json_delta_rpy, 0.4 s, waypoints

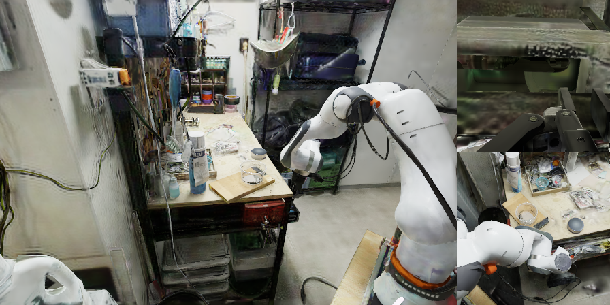R 509 -279 -179, 11 13 -99, -79 61 -1, 21. Camera 87 641 560, 62 -65 -44, -72 -70 1

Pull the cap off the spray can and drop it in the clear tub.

{"arm": {"position": {"x": -24.0, "y": -13.9, "z": 98.0}, "rotation": {"roll": 0.1, "pitch": 0.2, "yaw": 0.1}, "grip": 0.72}}
